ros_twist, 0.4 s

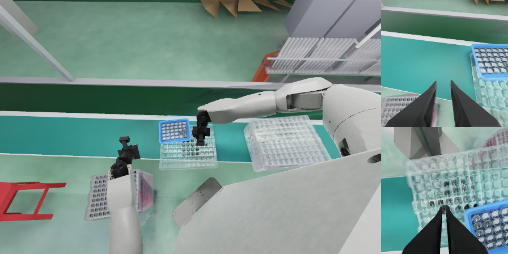R 385 -217 106, -25 24 -94, 71 71 0, 8. L 592 118 143, 65 -39 -65, -52 -86 0, 28. Base. Head -38 63. Camera 185 10 900, 35 -27 -90, -62 -78 -1

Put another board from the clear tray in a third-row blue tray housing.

right_twist: {linear: {x: 0.138, y: 0.010, z: -0.001}, angular: {x: -0.01, y: 0.00, z: 0.03}}
right_gripper: {position: 0.000}
left_twist: {linear: {x: 0.000, y: 0.000, z: 0.000}, angular: {x: 0.00, y: 0.00, z: 0.00}}
left_gripper: {position: 0.030}
cmd_vel: {linear: {x: 0.000, y: 0.000}, angular: {z: 0.000}}
head: {pan: 0.00, tilt: 0.00}
